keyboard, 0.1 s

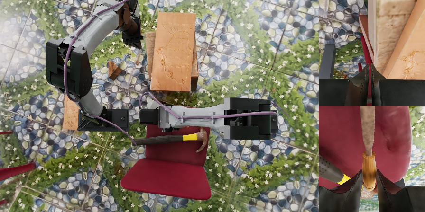R 19 870 -8, 3 100 0, 41 -1 91, 21. L -142 811 309, 18 98 5, 98 -18 7, 2. Camera 1219, -7 100 7, 100 7 0

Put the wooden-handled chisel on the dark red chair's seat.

R> f4 x21 L> d3 f2 w4 x2
